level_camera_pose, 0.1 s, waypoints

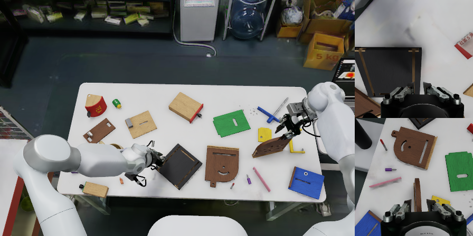R 394 1135 503, -26 96 -4, -22 -2 98, 32. L -87 1277 468, 33 87 38, -76 0 66, 19. Camera 1338, -2 89 46, 100 2 0
R599784376474596496478498598032 L478819367533587538424500566019

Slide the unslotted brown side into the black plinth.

R599784377475597494477500597032 L478819367533587537425500566018
